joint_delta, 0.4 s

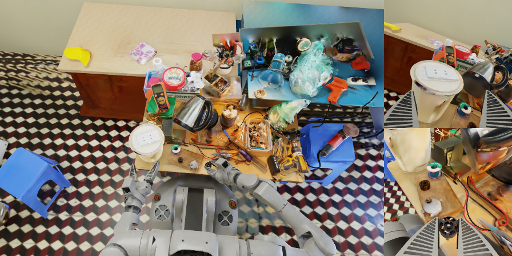R joints -73 -61 -21 -138 53 -52 -1, 426 -57 88, 46 54 -71, 76 -64 0, 33. L joints 142 -18 -9 -168 -17 31 -12, 356 252 242, 93 -2 -35, 10 -94 33, 119. Camera -15 20 1403, 45 2 -89, 8 -100 2

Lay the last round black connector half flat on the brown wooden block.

R613597408543477431479490 L500500500500500500500499
